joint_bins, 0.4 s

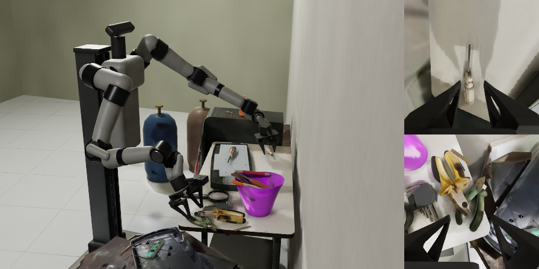R joints 10 30 18 -119 42 73 13, 452 -361 42, 53 -9 -84, -15 -99 0, 85. L joints -47 23 -43 -47 -18 34 -53, 581 314 24, 18 9 -98, -86 -47 -20, 46. Camera 939 -1664 833, -31 89 -34, 94 33 0

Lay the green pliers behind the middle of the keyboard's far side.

129 119 125 135 99 122 108 243 110 171 94 62 169 162 126 130
